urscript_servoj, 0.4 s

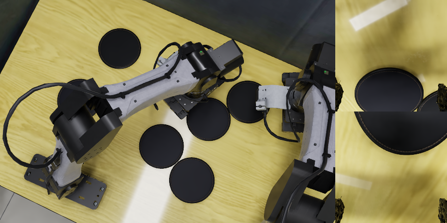R joints 3 114 87 -60 1 -107, 384 -208 58, 4 -1 -100, 94 35 4, 94. L joints -34 114 88 -63 0 -99, 315 22 63, 2 -1 -100, 91 -42 2, 94. Camera 62 -20 1059, 19 8 -98, 40 -92 0
servoj([0.0559, 1.9939, 1.5206, -1.0511, 0.0095, -1.8755]) # right
rq_move(0) # right
servoj([-0.5897, 1.9882, 1.5285, -1.0919, -0.0041, -1.7365]) # left
rq_move(0) # left

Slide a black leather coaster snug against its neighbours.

servoj([0.0490, 2.0003, 1.5096, -1.0553, 0.0078, -1.8854]) # right
servoj([-0.6070, 2.0237, 1.4617, -1.0066, -0.0065, -1.8508]) # left
